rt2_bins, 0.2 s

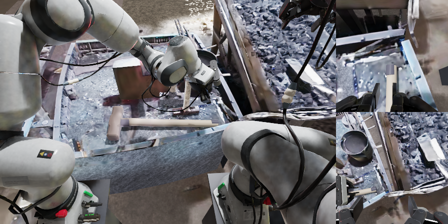R 319 -440 610, 40 -12 -91, -27 -96 0, 77. L 410 -255 216, 0 -45 -89, -100 7 -4, 25. Camera -213 -30 904, 63 -4 -78, -6 -100 0

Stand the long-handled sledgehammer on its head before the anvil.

0 128 128 128 128 128 128 35 128 125 97 135 132 129 85
